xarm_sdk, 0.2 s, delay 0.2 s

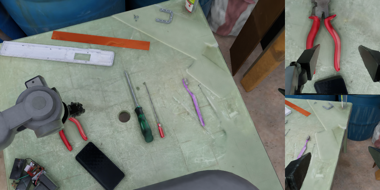R 294 -453 243, 75 30 -60, 38 -93 2, 88. L 389 173 79, 22 -1 -98, 26 -96 7, 60. Camera 103 8 916, 34 -8 -94, -24 -97 0
right.set_servo_cartesian([293.8, -453.4, 243.3, 178.5, -53.4, 23.4])
right.set_gripper_position(850)
left.set_servo_cartesian([389.0, 173.4, 78.7, 176.1, -11.8, 16.0])
left.set_gripper_position(578)

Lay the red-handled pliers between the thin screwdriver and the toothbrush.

left.set_servo_cartesian([402.4, 209.8, 70.4, 177.0, -12.2, 18.3])
left.set_gripper_position(635)
